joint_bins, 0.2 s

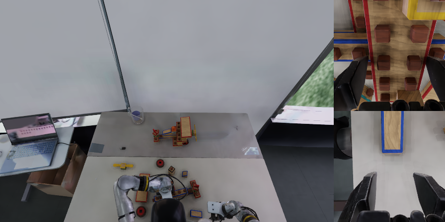R joints -79 -121 124 -23 29 -23 42, 114 -220 52, 5 49 -87, 99 -11 -1, 40. L joints -104 38 -98 -20 -9 10 -65, 206 14 72, -1 -1 -100, -22 97 -1, 63. Camera -67 -1 1086, 65 -1 -76, -3 -100 -2

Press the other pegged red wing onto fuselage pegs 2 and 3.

128 128 128 128 128 128 128 124 128 127 128 130 128 127 128 70
